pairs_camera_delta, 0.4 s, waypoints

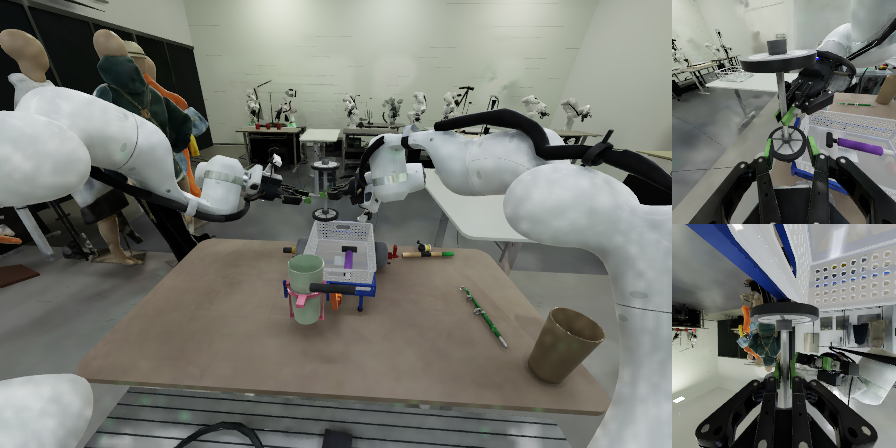R -40 -109 894, -86 10 50, -42 43 -80, 13. L -99 -92 872, 91 16 39, 29 44 -85, 55. Camera 571, 1 -88 -47

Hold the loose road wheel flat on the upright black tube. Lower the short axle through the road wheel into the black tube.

R: position x=+0 y=+0 z=+1 rotation rx=+0.4 ry=+0.1 rz=-0.3 grip=-10 | L: position x=+0 y=+0 z=-1 rotation rx=+0.3 ry=-0.3 rz=-0.2
